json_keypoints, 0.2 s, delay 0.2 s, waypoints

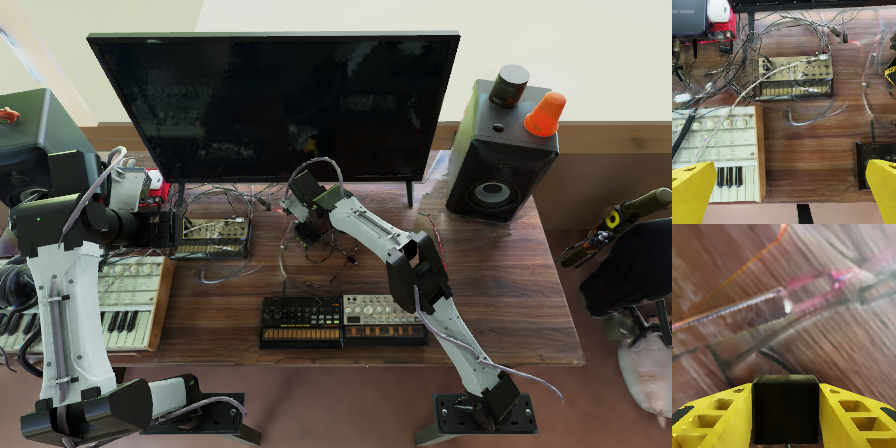R 446 74 15, 28 24 -93, 78 -62 8, 38. L 272 355 308, 49 0 -87, -1 -100 0, 94. Camera -109 4 936, 53 0 -85, 0 -100 0
{"right": {"points": [411.6, 45.3, 126.5, 423.0, 91.7, 12.7, 468.1, 55.7, 17.2]}, "left": {"points": [213.4, 355.2, 412.8, 271.5, 297.8, 308.0, 272.1, 411.8, 308.0]}}

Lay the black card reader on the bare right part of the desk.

{"right": {"points": [387.9, -2.5, 212.9, 417.5, 39.5, 104.0, 433.7, 27.9, 105.8]}, "left": {"points": [213.3, 355.2, 412.8, 271.5, 297.8, 308.1, 272.1, 411.8, 308.1]}}
